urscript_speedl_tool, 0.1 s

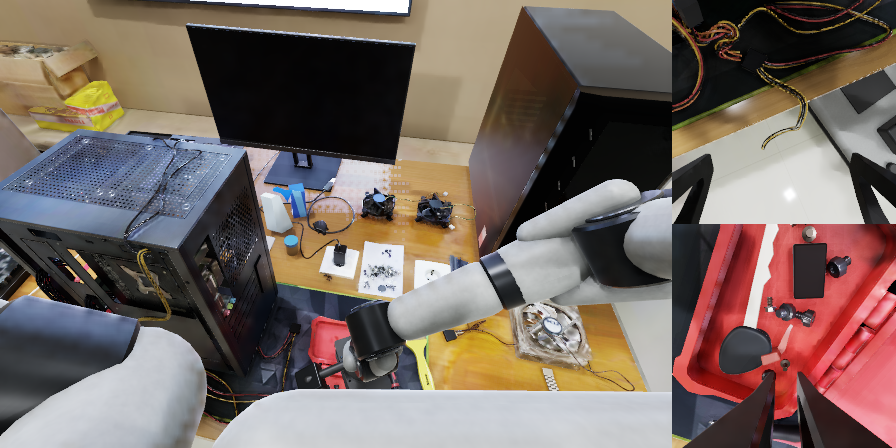R 44 643 216, 0 100 -1, -32 1 95, 14. L -340 587 121, 29 86 41, 82 0 -58, 89. Base. Camera 678, 0 72 70, 100 0 0

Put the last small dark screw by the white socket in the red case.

speedl(in_tool([0.003, -0.012, -0.023, 0.00, -0.04, -0.02]), a=5) # right
rq_move(216) # right
speedl(in_tool([0.000, 0.000, 0.000, 0.00, 0.00, 0.00]), a=5) # left
rq_move(0) # left
set_base([0.000, 0.000, 0.00])
